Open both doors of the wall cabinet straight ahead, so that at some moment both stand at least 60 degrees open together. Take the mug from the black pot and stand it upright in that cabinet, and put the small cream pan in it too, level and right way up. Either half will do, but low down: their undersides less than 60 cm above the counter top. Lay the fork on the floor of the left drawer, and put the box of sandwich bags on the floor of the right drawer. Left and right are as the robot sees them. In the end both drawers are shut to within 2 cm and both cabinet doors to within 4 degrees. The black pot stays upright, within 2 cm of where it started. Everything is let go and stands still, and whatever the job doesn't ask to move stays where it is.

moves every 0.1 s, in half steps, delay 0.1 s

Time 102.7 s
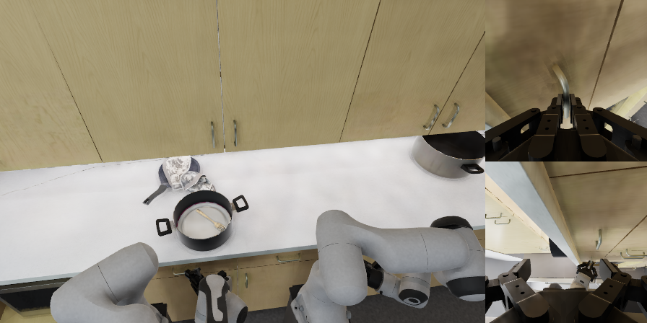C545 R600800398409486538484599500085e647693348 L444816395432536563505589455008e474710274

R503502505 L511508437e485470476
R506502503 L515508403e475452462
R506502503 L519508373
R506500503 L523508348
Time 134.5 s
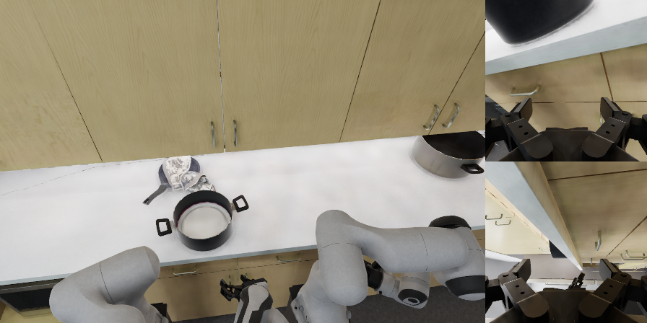C545 R601801399409485539484599500085e647694349 L490800382448542575585538537085e470693266

L501504506
L501502510
L503502508
L503500508
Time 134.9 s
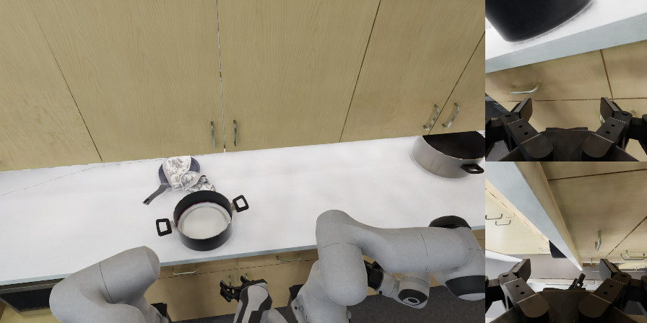C545 R601801399409485539484599500085e647694349 L490801381449542575585538537085e469692266

L505500509
L505500509
L505500509
L505500507
L505500507
L506500503
L506500501
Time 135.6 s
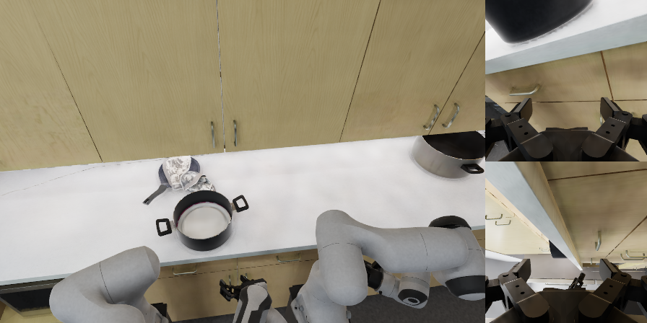C545 R601801399409485539484599500085e647694349 L490801382449542575585538537085e469693266

L506500499
L506500497
L505500497
hold
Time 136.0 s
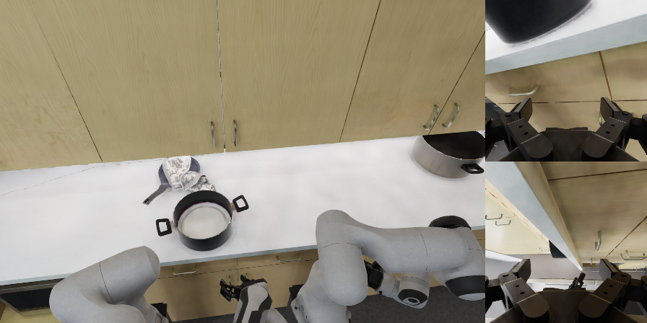C545 R601801399409485539484599500085e647694349 L490801383449542576585538536085e469694266

hold
hold
hold
hold
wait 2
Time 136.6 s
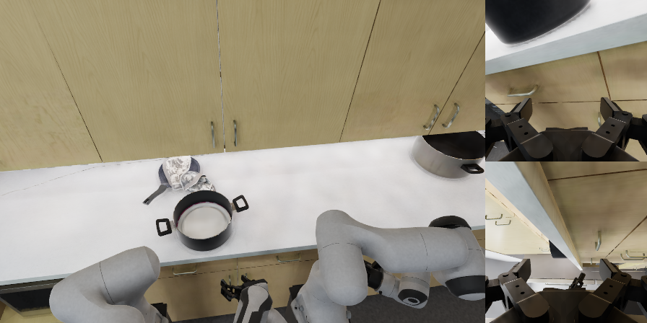C545 R601801399409485539484599500085e647694349 L491801383450541576585538536085e469694266

hold
hold
hold
hold
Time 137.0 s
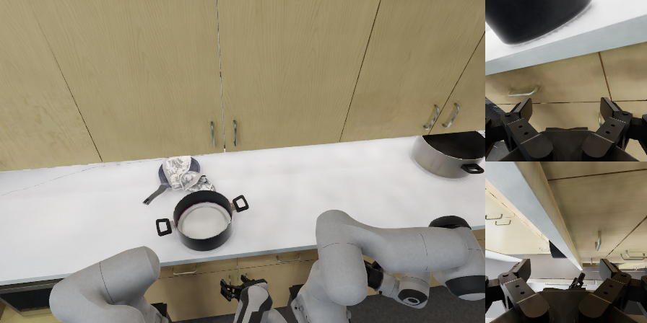C545 R601801399409485539484599500085e647694349 L490801383449541576585538536085e469694266

hold
hold
hold
hold
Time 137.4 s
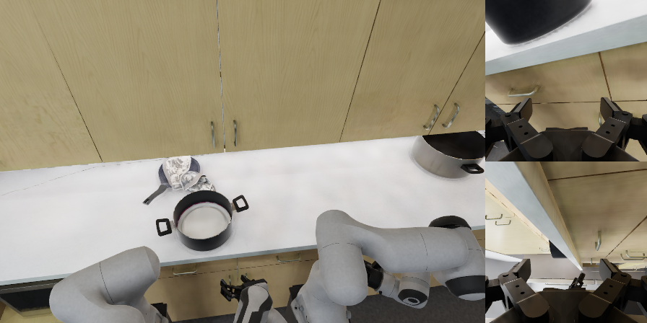C545 R601801399409485539484599500085e647694349 L490801383449541576585538536085e469694266

hold
hold
hold
hold
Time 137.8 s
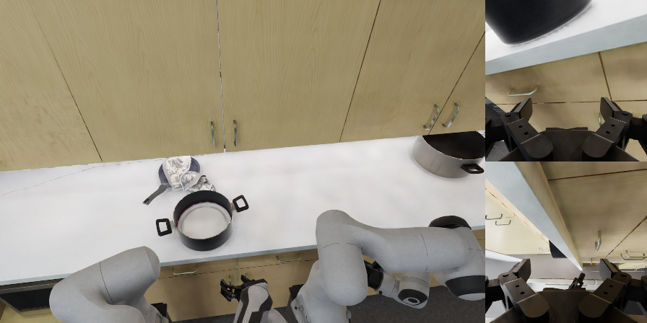C545 R601801399409485539484599500085e647694349 L490801382449541576585538536085e469694266

hold
hold
hold
hold
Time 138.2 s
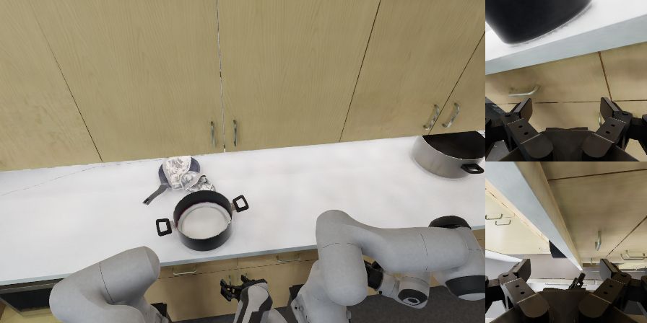C545 R601801399409485539484599500085e647694349 L490801382449541576585538536085e469694266

done
